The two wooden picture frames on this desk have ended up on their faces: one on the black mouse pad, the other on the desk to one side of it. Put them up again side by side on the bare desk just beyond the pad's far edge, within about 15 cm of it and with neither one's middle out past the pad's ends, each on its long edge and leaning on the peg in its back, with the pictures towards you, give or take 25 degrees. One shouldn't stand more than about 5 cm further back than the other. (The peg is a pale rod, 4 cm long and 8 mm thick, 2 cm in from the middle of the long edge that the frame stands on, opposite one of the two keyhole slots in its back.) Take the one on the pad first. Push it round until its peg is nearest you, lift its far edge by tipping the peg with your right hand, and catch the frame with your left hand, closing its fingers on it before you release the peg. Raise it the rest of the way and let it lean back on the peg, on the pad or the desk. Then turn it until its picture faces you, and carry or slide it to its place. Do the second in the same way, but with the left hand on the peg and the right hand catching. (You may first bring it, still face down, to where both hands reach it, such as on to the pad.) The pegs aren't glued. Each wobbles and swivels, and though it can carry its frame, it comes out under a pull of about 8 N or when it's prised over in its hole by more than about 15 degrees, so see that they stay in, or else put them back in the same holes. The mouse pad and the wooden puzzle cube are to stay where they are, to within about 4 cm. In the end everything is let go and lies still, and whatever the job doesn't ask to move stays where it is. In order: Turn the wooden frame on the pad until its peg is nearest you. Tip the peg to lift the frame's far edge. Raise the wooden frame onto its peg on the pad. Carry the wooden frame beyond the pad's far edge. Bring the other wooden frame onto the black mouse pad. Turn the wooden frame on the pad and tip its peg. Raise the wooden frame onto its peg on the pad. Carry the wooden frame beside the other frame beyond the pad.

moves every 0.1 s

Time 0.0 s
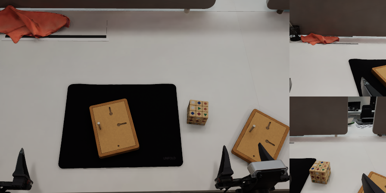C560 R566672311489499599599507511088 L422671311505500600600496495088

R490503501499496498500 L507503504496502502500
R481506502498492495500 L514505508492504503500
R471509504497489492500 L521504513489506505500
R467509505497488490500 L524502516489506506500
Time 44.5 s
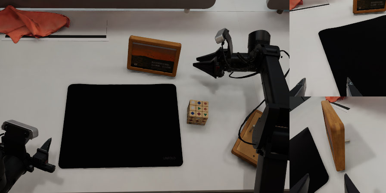C560 R551690387409533526540546579043 L440680323531545584594500466051

R516494480499505488500
R519500474495507486500
R516499478495506489500
R517496479497506489500
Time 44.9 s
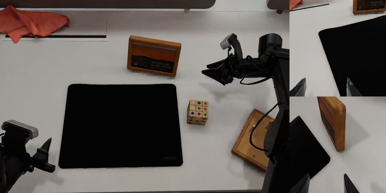C560 R558690378418548531552543573042 L440680323531545584594500466051

R519499473495507487500
R516499478495506489500
R516496478496506488500
R519500472493507487500
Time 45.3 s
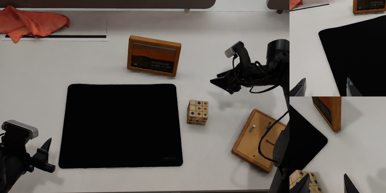C560 R565690370429562533564538566042 L440680323531545584594500466051

R516499477494506489500
R517499476494507489500
R520501471493508487500
R516499477494506490500
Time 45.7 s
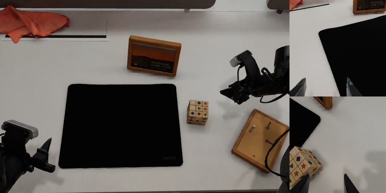C560 R572690361443575534575531558042 L440680323531545584594500466051

R517498476494506489500
R519502470492508487500
R515501475493507489500
R517499476494507489500
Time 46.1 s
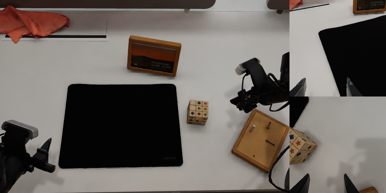C560 R578690352458584533584522550042 L440680323531545584594500466051

R518501472493507489500
R516500474494506490500
R514500478494506491500
R512502481494506491500
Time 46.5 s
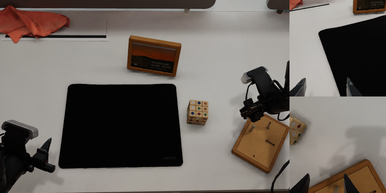C560 R584690344472591531590513542042 L440680323531545584594500466051

R511502482495505492500
R509501484496504494500
R507501487496503495500
R504500492497502497500
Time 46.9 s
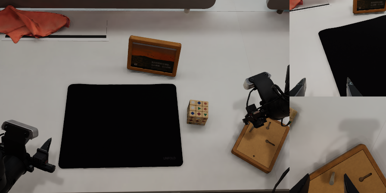C560 R587691340481594528592507538042 L440680323531545584594500466051

R503502493497502497500
R502503492497503497500
R503504492497503496500
R503504494497503495500
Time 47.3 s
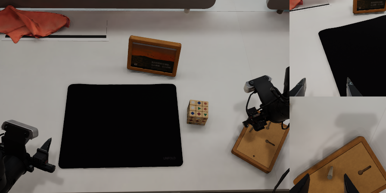C560 R589692338486596526594504535042 L440680323531545584594500466051

R503504495498503495500
R502502496499502497500
R501500498
hold
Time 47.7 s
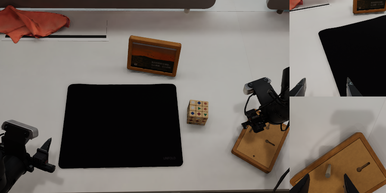C560 R589693337490596525594501533042 L440680323531545584594500466051

R500499498
R500499498
R500498498
hold
hold
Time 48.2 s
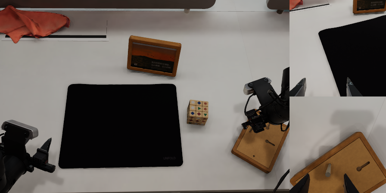C560 R589693337490596525594501533042 L440680323531545584594500466051

hold
hold
hold
hold
R500507500
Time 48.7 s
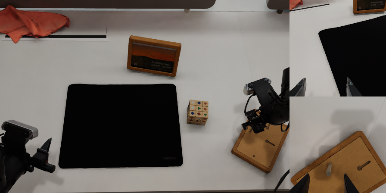C560 R589693336490596525594502533042 L440680323531545584594500466051

R501514499
R501522499
R502525500
R502523501
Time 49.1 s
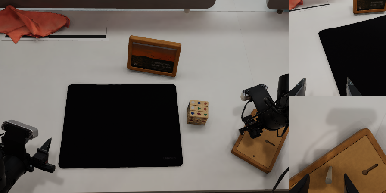C560 R589700335490596524594502533042 L440680323531545584594500466051

R501519502
R500512503501499500460
R500508502500499500460
R500505501500499500472
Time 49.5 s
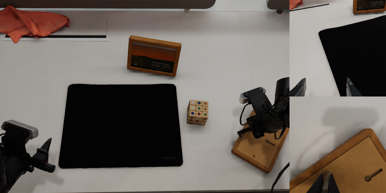C560 R590703335490596525595501533007 L440680323531545584594500466051

R500504501500499500492
R500504501500500500495
R500504501500499500495
R500503501500499500495
R500502500
R500498500
R500494501
R500488500
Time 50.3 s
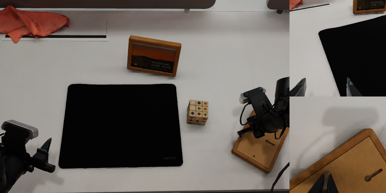C560 R590703335490596524594502533006 L440680323531545584594500466051

R500481500
R499480500
R499479500
R499486500
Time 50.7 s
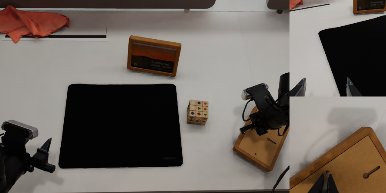C560 R590698335490597524594502533006 L440680323531545584594500466051

R500491501
R500494501
R500494501
R500495501
R500495502
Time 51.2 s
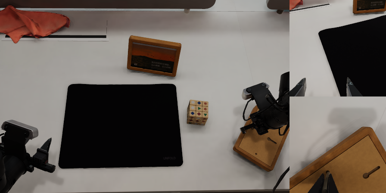C560 R590697335490597523594502533006 L440680323531545584594500466051

R500496502
R500497501
hold
hold
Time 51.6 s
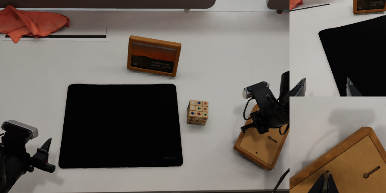C560 R590696335490596524594502533006 L440680323531545584594500466051

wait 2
R499500488 L498502503497500501500
R497501475 L497503507495500502500
R494501466 L495504510493500503500
R490502465 L495505510491501503500
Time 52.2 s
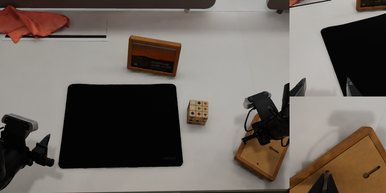C560 R588696325490596524594502533006 L439680327529550582594500467051

R492502474 L496505507493501503500
R482502482 L497505506493501503500
R472502485 L496506508492501503500
R472502488 L497504507492501502500
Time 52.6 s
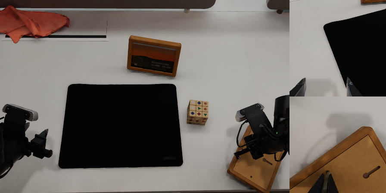C560 R580696317489596525594502535006 L437681331527558577594500467051

R473502491 L497505506492501502500
R470503492499503500495 L496505507492501503500
R469502494 L496506507492501503500
R469502497 L496505507492501503492
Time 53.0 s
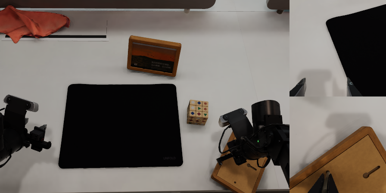C560 R569696314488596524594503535006 L435682334525565571594500467049

R467502499 L496506507492501503492
R469502500 L496505506492501503495
R468502502 L496506506492501503500
R467502503500503499495 L495505506492500503500
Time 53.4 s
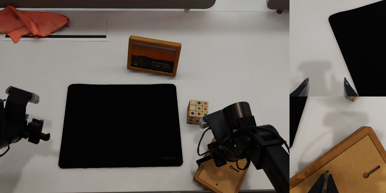C560 R555696313488596523593503535006 L433683338523572565594500467043

R468502504 L495505506492500503500
R468501505501503500495 L495505506492500503500
R467501505501503499495 L494506506491500503500
R468501505501503499495 L494506505491500503500
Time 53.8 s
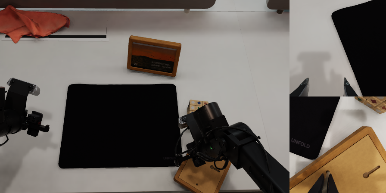C560 R542696313488596523593503536006 L432684342521578559594500467043

R468501505501503499495 L494506505491500504500
R467501505501503499495 L494505506491500504500
R469501505 L494505505492500503500
R468501505501503499495 L493505505492500503500
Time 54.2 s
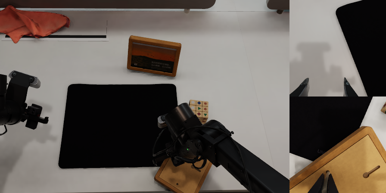C560 R529696314488596523593504535006 L430685346518584552594500467043

R467501506501503499495 L493506505491501504500
R468502504 L494505505491501504500
R469502506 L494505504491500503500
R468502508501502498495 L494505504491500503500
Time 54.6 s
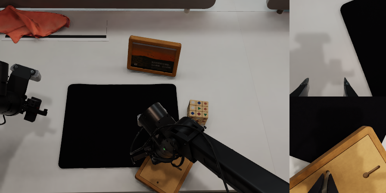C560 R516696315487596523594504535006 L428686350516588544594500466043

R471501509501502498495 L494505504492500503500
R471501510501502498495 L494506503491500504500
R470502513501503498495 L494505504490500504500
R472502513 L494505503491500504500
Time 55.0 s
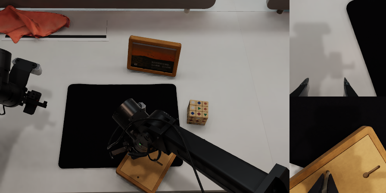C560 R503696319487596524594504535006 L426687354513592536594500466043

R472502513 L494505501492500503500
R471501515 L495504501492500503500
R473502514 L495503501493500502500
R474503516 L497503497495500502500
